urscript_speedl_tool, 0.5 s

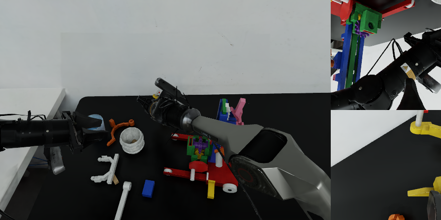R -66 537 507, -24 69 69, 81 53 -25, 8. L -191 418 328, 77 48 42, -52 9 85, 44. Camera 635, -3 73 68, 100 4 0

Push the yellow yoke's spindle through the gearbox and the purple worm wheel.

speedl(in_tool([-0.070, 0.015, -0.097, -0.19, 0.04, -0.37]), a=5) # right
rq_move(255) # right
speedl(in_tool([0.000, 0.000, 0.000, 0.00, 0.00, 0.00]), a=5) # left
rq_move(143) # left
